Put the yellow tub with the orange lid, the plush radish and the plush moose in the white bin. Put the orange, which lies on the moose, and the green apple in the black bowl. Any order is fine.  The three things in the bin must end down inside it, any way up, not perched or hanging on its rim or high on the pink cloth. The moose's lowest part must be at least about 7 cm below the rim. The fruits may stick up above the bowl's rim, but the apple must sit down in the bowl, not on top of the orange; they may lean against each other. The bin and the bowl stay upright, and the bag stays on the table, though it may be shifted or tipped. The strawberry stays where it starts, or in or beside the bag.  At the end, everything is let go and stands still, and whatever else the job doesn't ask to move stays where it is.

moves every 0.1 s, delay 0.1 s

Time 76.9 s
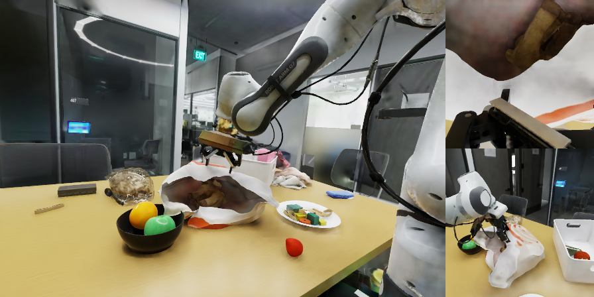C508 R498546431491591541404481520088e584435337

R485496502503504505500
R486495505503502504500
R488494507503501504500
R488493508503501504500
R488493508503501504500
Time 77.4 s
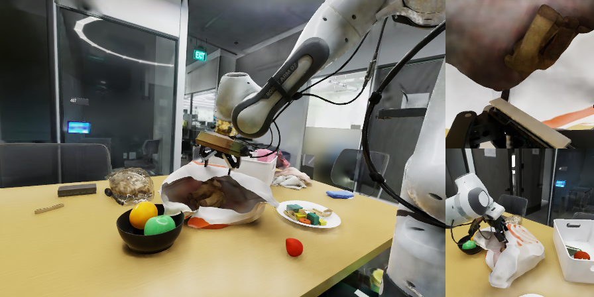C508 R498547430491590542405480523088e584435337

R488493508502501503500
R491494507502501502500
R493495507
R495497507
R496499506
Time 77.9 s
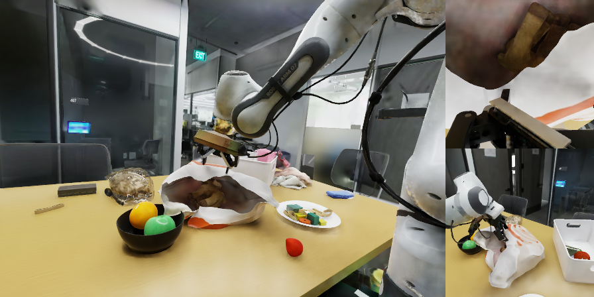C508 R495545430489589544405477523088e584435337

R497501504
R498503502
R499503501
hold
hold
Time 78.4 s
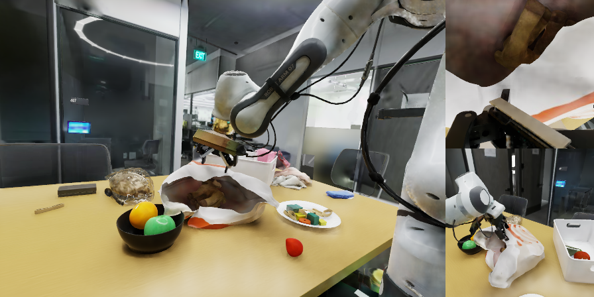C508 R495545432489589544406477523088e583435338

hold
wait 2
R502503508494499502500
R503508516489497504500
R505513527482495507500
R505518536479494508500
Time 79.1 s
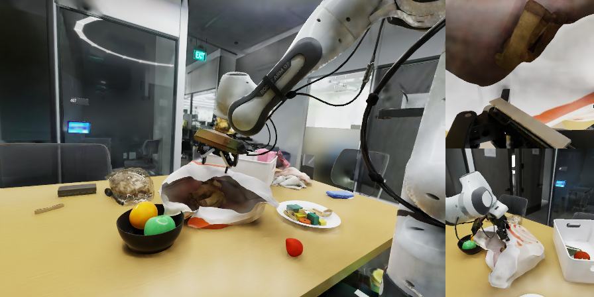C508 R495546433487592538406476525088e582435340

R504520540478493509500
R502522540477492508500
R498528535477492507500
R493532533478491507500
R490532527481492507500
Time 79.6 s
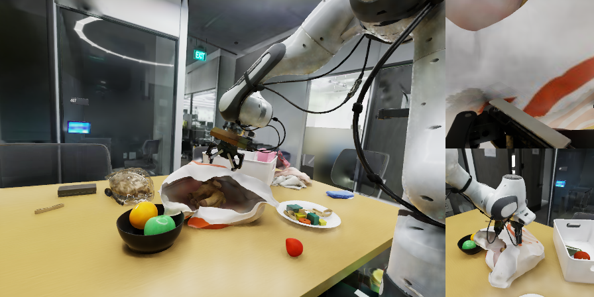C508 R500553447475596511408473527088e575439351

R484537518487494505500
R480541509493495504500
R479534500496496503500
R479530496497497503500
R481525497499498503500
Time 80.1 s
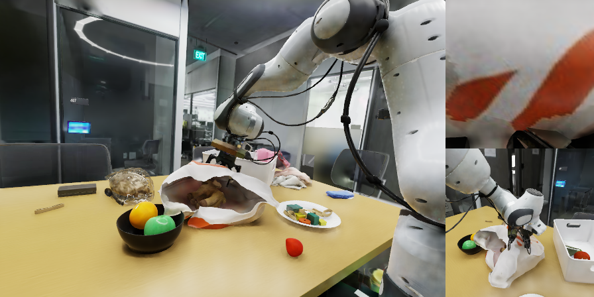C508 R497568453472596498407473527088e566447364

R483524498499498503500
R484524498500498503500
R487518499500498502500
R490511500
R492504500500499503460
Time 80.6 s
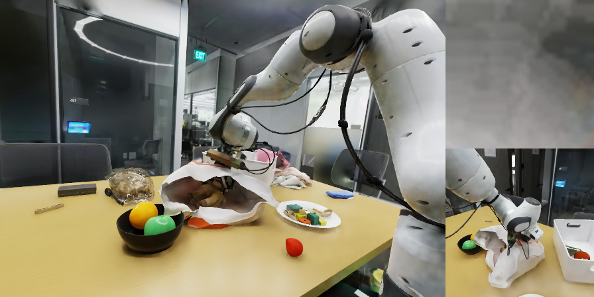C508 R493577453472596497407474526088e562451368

R493499500500499503460
R493498499500499503460
R494498498500498503460
R494498497500498502460
R495499498500499502460
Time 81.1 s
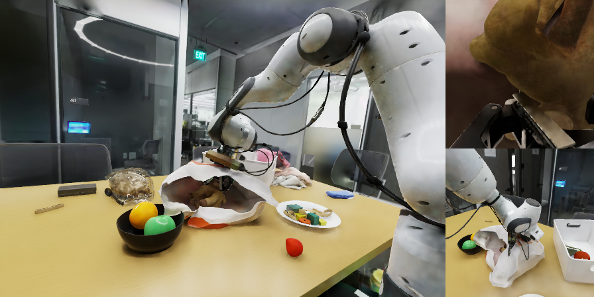C508 R493578453471596497407472526055e562452369

R496499498500499501460
R497499498500499501460
R499500499500500500460
hold
hold
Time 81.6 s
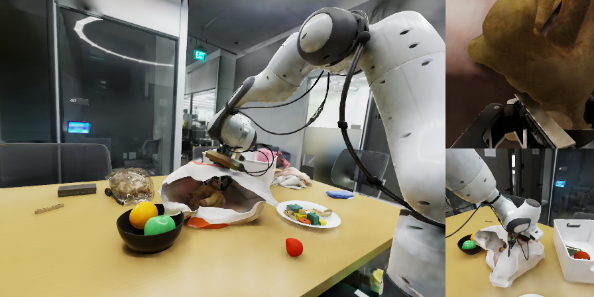C508 R491578452469595497408471525052e562452369

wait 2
R507483501
R512465502
R517446503
R521431500
R524424501499507497490
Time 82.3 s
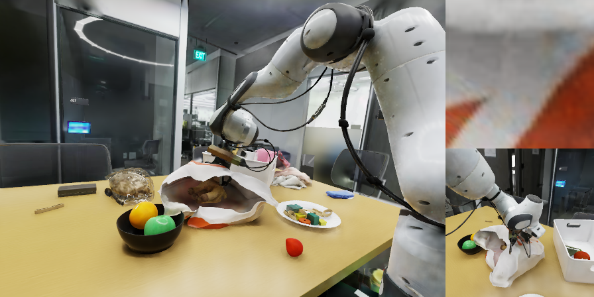C508 R493570455468595498408470525052e564450367

R524424502499515496490
R521433503499520495490
R518444502499522495490
R516452503499523494490
R515456505499523494490
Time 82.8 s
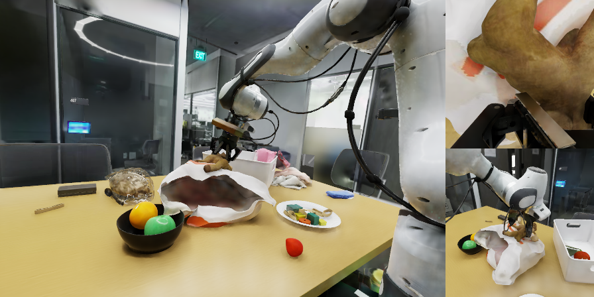C508 R498545460470595506414470542052e572442358

R514457507499523494490
R514456509499523494490
R515455509499524494490
R515455510500524494490
R514464507500519495490
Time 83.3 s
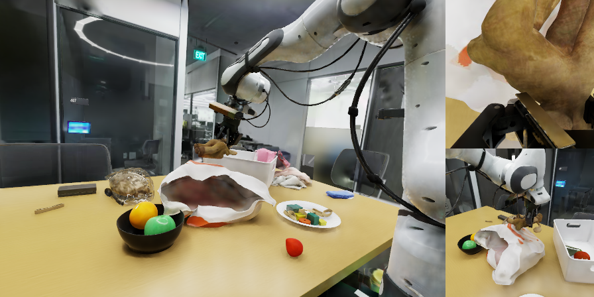C508 R500529465476596514428473564052e574440354

R512473504499514495490
R511485500499509496490
R510493499499506496490
R509497497499504496490
R509498497499503496490
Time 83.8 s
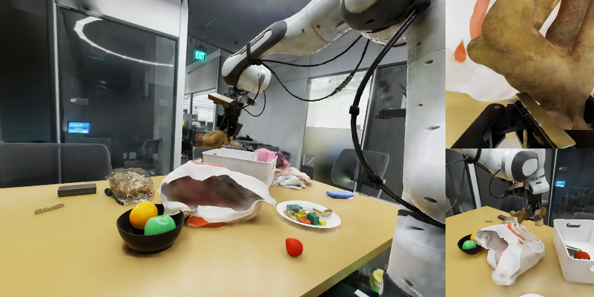C508 R501521467479596518437473573052e575440353

R509498497499502496490
R509498497499502496490
R507497497499501497490
R505497497
R503498498
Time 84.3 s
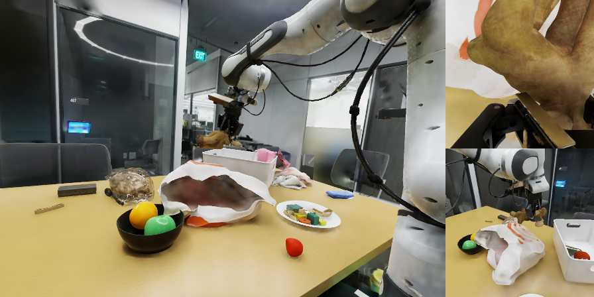C508 R503521467483597518438475574052e575440353

R501499498
R500500499
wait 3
R505500514501504502490
R511500528502507503490
R512500534503508504490
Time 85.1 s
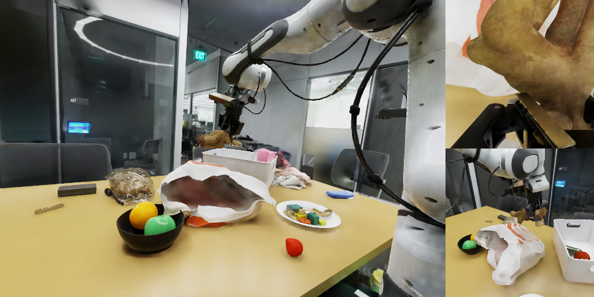C508 R505520467483597518439476575051e575440353

R511500544504510505490
R509502550504511506490
R507503553504512507490
R507503556505512508490
R507503558505512508490
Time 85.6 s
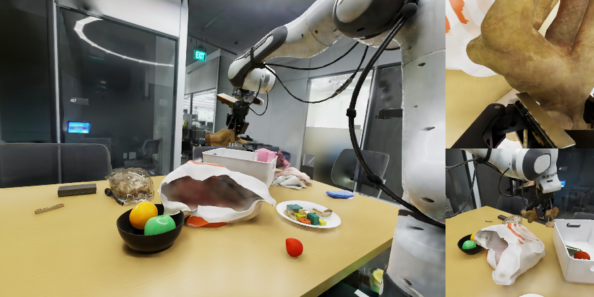C508 R512519480483596523450471581051e574441357

R508502557505512508490
R508502557505512508490
R509502558505513508490
R509502558505513508490
R509502559505513507490
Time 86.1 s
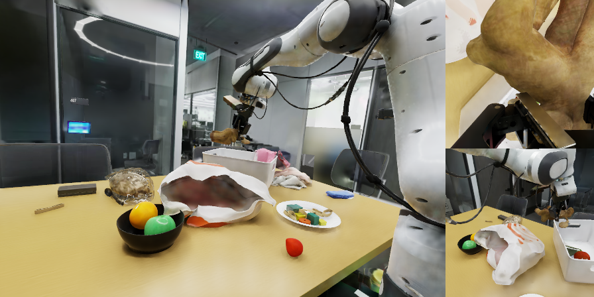C508 R518518496481593531465464586051e572446364

R509502560506512507490
R509502560506512507490
R510503560506512508490
R511503561506513508490
R511503560506513508490
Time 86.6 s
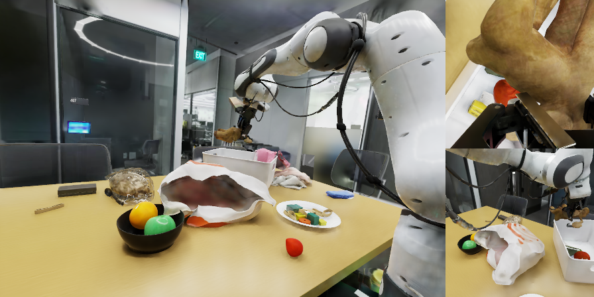C508 R524518513481590539480458589051e569452373

R511506561506513508490
R511509561506512508490
R511512560506512508490
R510521557506512507490
R509529554506513508490
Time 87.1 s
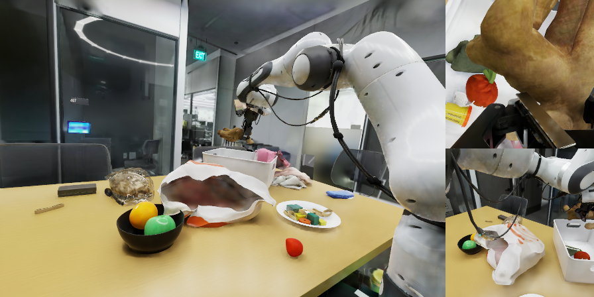C508 R530519529482587546497453588051e568461383

R507534550506513508490
R505541542507513508490
R503545535507513508490
R502547528507512507490
R501548522505510506490
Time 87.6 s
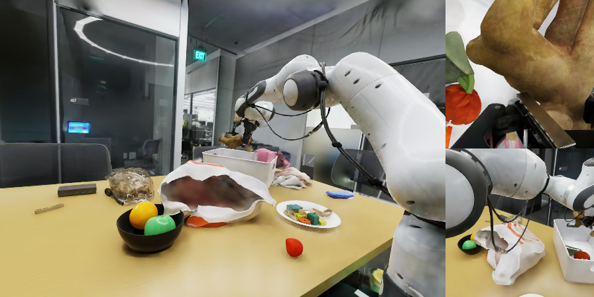C508 R532532542484583553513449585051e565472391

R501549517504507505490
R500548514504506505490
R500548513504504504490
R500548511503503504490
R500545510503502504490
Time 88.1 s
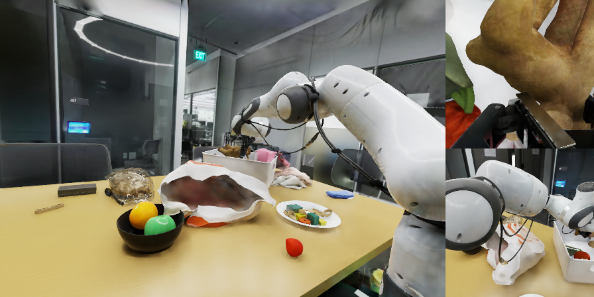C508 R532550545486582556520447582051e563480395

R501536510502502504490
R502530510502501504490
R502524511503501504490
R502521511503501504490
R503519511503501504490
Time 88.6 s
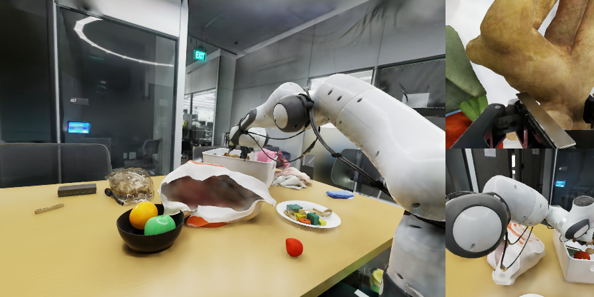C508 R531562545486582556521447582051e562486397

R503517511503501504490
R503515511503501504490
R503514511502501504490
R503514511502501504490
R503514511502501504490
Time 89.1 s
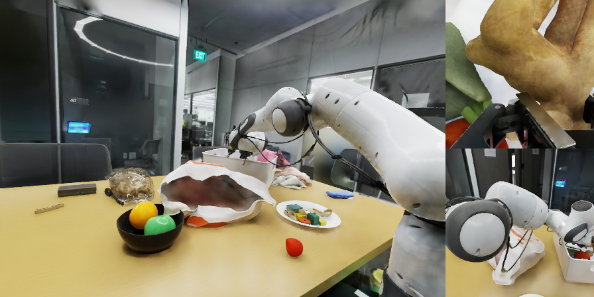C508 R531566546487582556521447582051e561489398

R503512510502501504490
R504510509502501505524
R504507509503501505524
R504507509503501504524
R504507509503501504516
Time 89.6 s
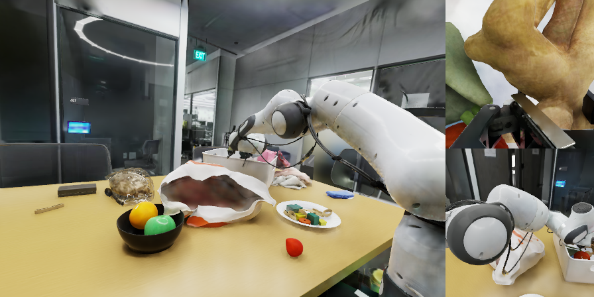C508 R531568546486582556521447582063e562491399

R504507508502501504506
R504507507502500503500
R504506505
R501503503
hold
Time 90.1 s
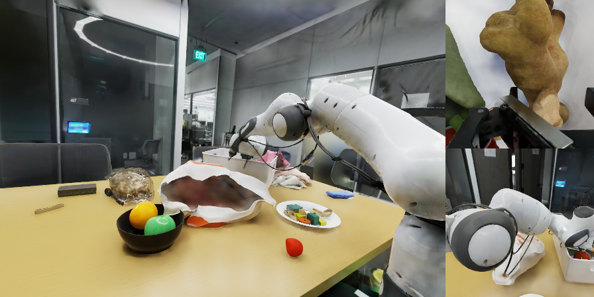C508 R532570549484580558524446581073e563493400

R497497499
R497497499
R499499498
R500500498
R501501497
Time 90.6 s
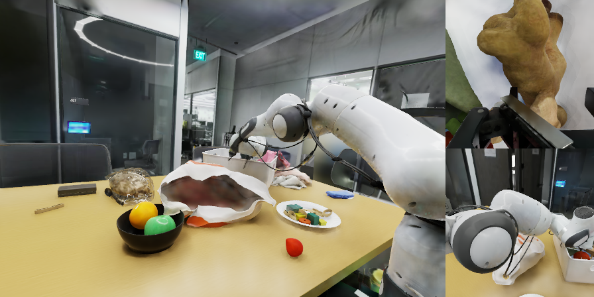C508 R532570549484579559523445580073e563493400

R501501497
R501501497
R501501497
R501501497
R501501497
R501500497
R501500498
R500499498
R500499498
R500498498
R501498499
R501498499
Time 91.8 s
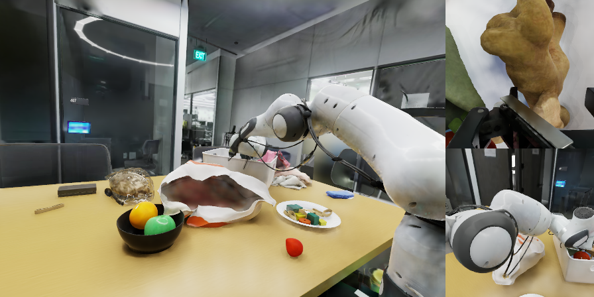C508 R531570549484580558523446581073e563493400

R501499500
R501500500
hold
hold
R503486489
R506471479
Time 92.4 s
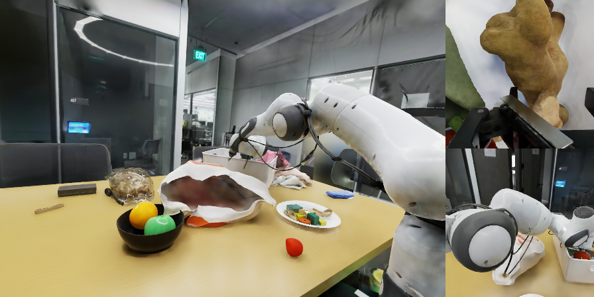C508 R532570548484580558523446581073e563491399

R508454470
R510443462
R510436462
R509434464
R507434469
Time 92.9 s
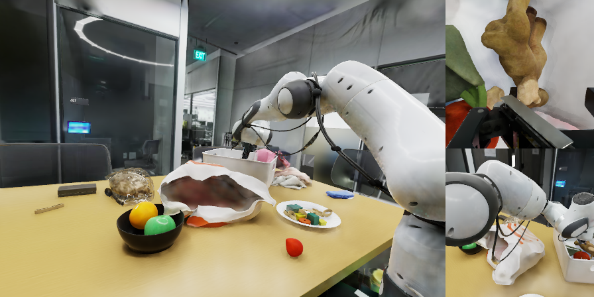C508 R534552541484579559524445580073e563475392

R506436473
R505436477497499498500
R505436480498500498500
R504452485
R503469490
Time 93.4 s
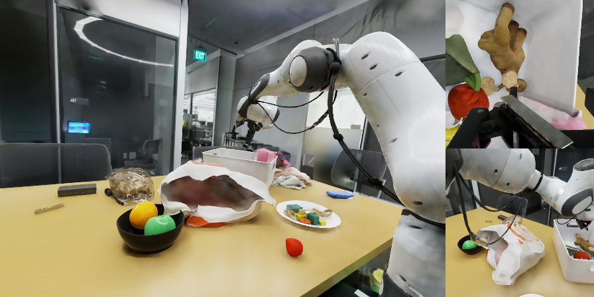C508 R536526533482579559523445580073e566460381

R502488494
R501499499
R501502501
R500501502
R500499503
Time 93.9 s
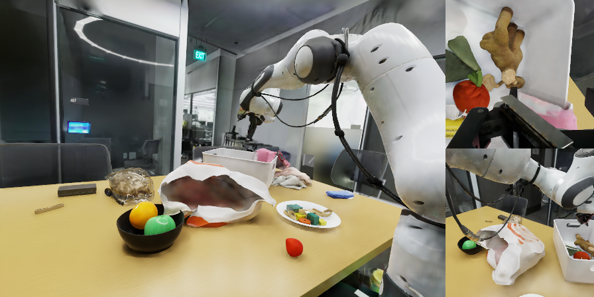C508 R537521530482579558523446581073e567456378

R499498503
R499498503
R499498504
R499498504
R499498504
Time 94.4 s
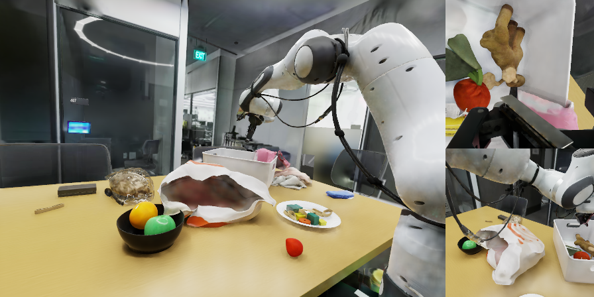C508 R537521530484580558523446581073e567456378

R499499504
R499500503
R500501503
R500502503
R500502503
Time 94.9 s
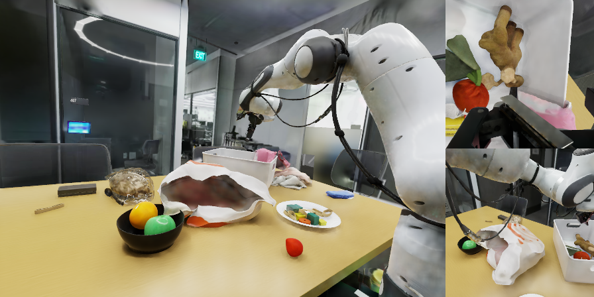C508 R536520531484580558523446581073e567456378

R500502502
hold
hold
hold
hold
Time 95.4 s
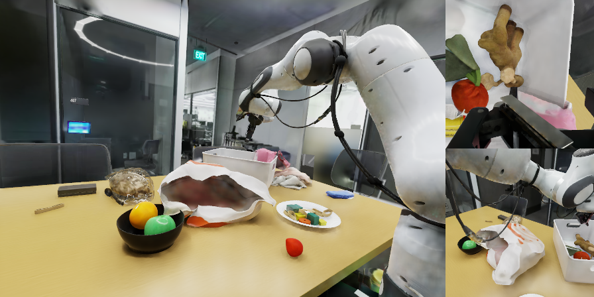C508 R536521531485580558523446581073e567457378

hold
hold
hold
hold
hold
